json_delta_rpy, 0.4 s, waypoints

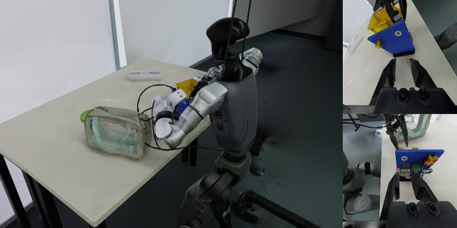R 220 -93 99, 13 88 -46, 99 -15 0, 21. L 232 23 93, 16 -78 -61, -88 16 -44, 28. Camera -434 949 760, 51 -69 -52, -80 -60 0

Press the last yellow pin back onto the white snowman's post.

{"right": {"position": {"x": 0.1, "y": -0.9, "z": -1.0}, "rotation": {"roll": -0.3, "pitch": 0.0, "yaw": 0.1}, "grip": 0.10}, "left": {"position": {"x": -3.8, "y": 2.8, "z": -43.3}, "rotation": {"roll": 3.0, "pitch": 21.8, "yaw": 21.1}, "grip": 0.34}}
